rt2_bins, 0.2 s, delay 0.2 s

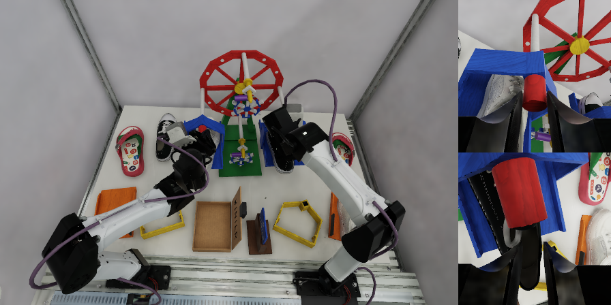R 354 -170 252, 64 -27 -72, -15 -96 23, 23. L 375 117 299, 99 10 1, 8 -83 56, 26. Camera -127 33 931, 57 0 -82, 3 -100 3

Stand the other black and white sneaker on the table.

0 130 127 124 128 128 128 187 128 128 128 128 128 127 255
